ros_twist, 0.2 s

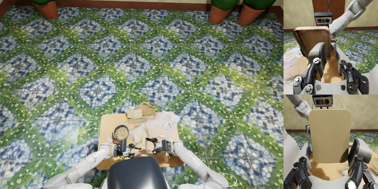R 291 -57 184, 0 95 31, 100 0 0, 84. L 251 -19 206, 0 -98 17, -100 0 0, 20. Camera 72 -11 1275, 49 -1 -87, 1 -100 2

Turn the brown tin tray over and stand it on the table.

right_twist: {linear: {x: 0.000, y: 0.000, z: 0.000}, angular: {x: 0.00, y: 0.00, z: 0.00}}
right_gripper: {position: 0.080}
left_twist: {linear: {x: 0.000, y: -0.030, z: 0.005}, angular: {x: 0.00, y: 0.00, z: 0.00}}
left_gripper: {position: 0.016}
